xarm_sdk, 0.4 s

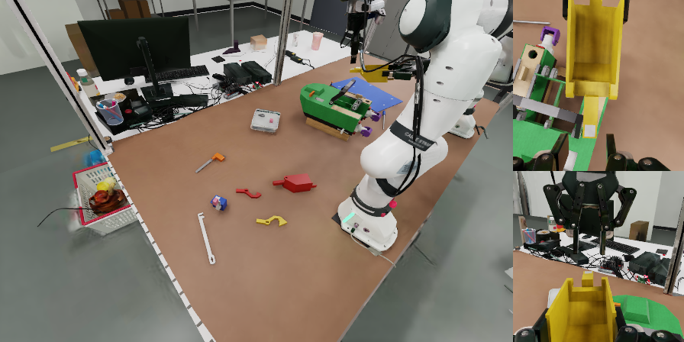R 291 100 376, 87 42 -24, 45 -89 5, 57. L 417 162 396, -25 -12 -96, -50 87 2, 38. Camera -50 1170 752, 47 -48 -74, -66 -75 7
right.set_servo_cartesian([291.0, 99.6, 375.7, 168.4, -75.6, 37.9])
right.set_gripper_position(546)
left.set_servo_cartesian([417.2, 161.9, 395.6, 178.6, -15.7, -149.9])
left.set_gripper_position(364)

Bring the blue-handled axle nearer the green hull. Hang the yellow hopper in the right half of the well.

right.set_servo_cartesian([292.7, 100.4, 373.0, 180.2, -75.7, 26.6])
right.set_gripper_position(165)
left.set_servo_cartesian([421.6, 166.4, 387.6, 180.4, -24.0, -153.5])
